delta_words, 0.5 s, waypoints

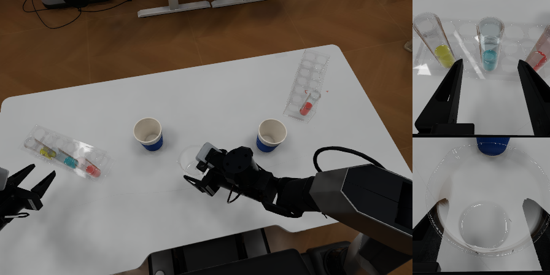R -25 610 209, -74 51 44, 51 0 86, 73. L -399 582 180, 27 42 87, 95 1 -30, 52. Camera 702, 0 90 43, 100 0 0

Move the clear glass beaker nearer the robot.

R left 1 up 3 near 5 tipleft 1 close 42 L right 3 down 3 away 1 tipaway 0 open 1
